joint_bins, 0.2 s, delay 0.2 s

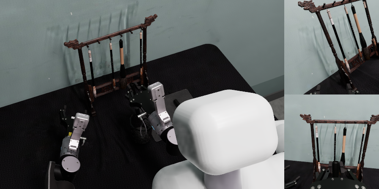R joints 42 25 -78 -103 44 -4 -63, 528 0 244, 98 18 5, 18 -98 1, 17. L joints -11 34 26 -81 -14 -7 2, 599 205 120, 94 -33 -8, -33 -87 -38, 68. Camera -249 264 1179, 60 -23 -76, -36 -93 -1

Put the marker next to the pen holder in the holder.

125 124 125 136 115 119 127 0 128 128 128 128 128 128 128 255
